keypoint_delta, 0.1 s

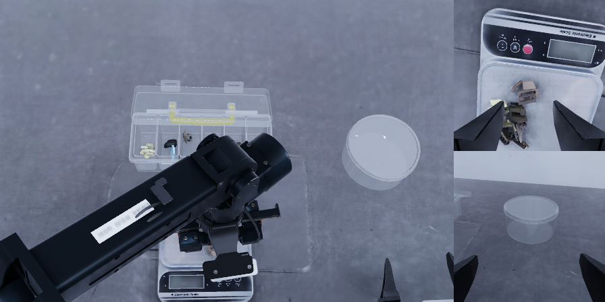R 308 781 225, -7 22 97, 100 -4 8, 88. L 17 804 268, -2 100 -2, -99 -2 -17, 41. Camera 892, 4 89 46, 100 -4 0

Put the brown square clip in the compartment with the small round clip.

L501514501497500504507499500
